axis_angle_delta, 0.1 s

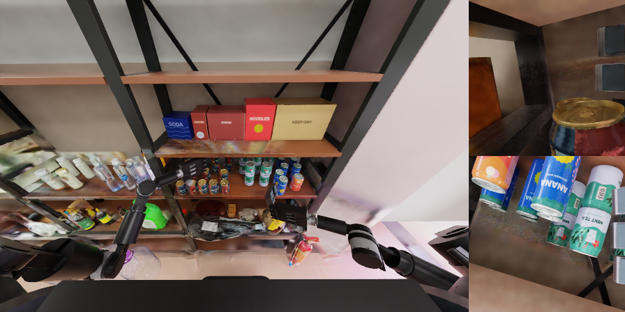R 478 -276 121, 89 -46 -1, -43 -83 -37, 73, tips -111 -56 137, -129 -137 140, -105 -157 138, -80 -175 130. L 691 306 182, 65 75 -13, 71 -53 46, 57, tips -109 58 137, -127 135 134, -93 143 136, -68 160 127. Base. Camera 37 1 720, 81 0 -58, 0 -100 -1

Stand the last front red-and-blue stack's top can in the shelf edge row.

right position: 0.0 0.0 0.0; gripper: 7.2; thumb: 0.0 0.0 0.0; index: 0.0 0.0 0.0; middle: 0.0 0.0 0.0; ring: 0.0 0.0 0.0
left position: -0.2 -0.2 0.3; rotation: 0.37 -0.63 0.68 0.5; gripper: 5.6; thumb: 0.0 0.0 0.0; index: 0.0 0.0 0.0; middle: 0.0 0.0 0.0
base: 0.0 0.0 0.0
